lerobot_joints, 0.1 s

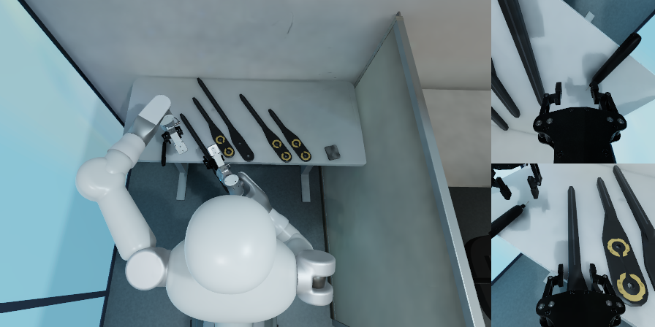R joints 24 0 -50 -87 30 40 -22, 498 149 34, 71 50 -49, 57 -82 0, 43. L joints -107 31 130 -58 -10 -35 -65, 554 312 92, 8 4 -100, -58 82 -1, 46. Camera -4 -19 1202, 38 0 -93, 5 -100 2
{"right_j1.pos": 24.0, "right_j2.pos": -0.3, "right_j3.pos": -50.3, "right_j4.pos": -86.6, "right_j5.pos": 29.5, "right_j6.pos": 40.2, "right_j7.pos": -22.1, "right_grip.pos": 61, "left_j1.pos": -106.8, "left_j2.pos": 31.4, "left_j3.pos": 129.9, "left_j4.pos": -57.7, "left_j5.pos": -9.8, "left_j6.pos": -34.9, "left_j7.pos": -65.4, "left_grip.pos": 65}

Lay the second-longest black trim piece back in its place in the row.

{"right_j1.pos": 28.3, "right_j2.pos": -1.1, "right_j3.pos": -53.3, "right_j4.pos": -79.6, "right_j5.pos": 32.9, "right_j6.pos": 35.7, "right_j7.pos": -22.1, "right_grip.pos": 59, "left_j1.pos": -106.8, "left_j2.pos": 31.4, "left_j3.pos": 129.9, "left_j4.pos": -57.7, "left_j5.pos": -9.8, "left_j6.pos": -34.9, "left_j7.pos": -65.4, "left_grip.pos": 66}
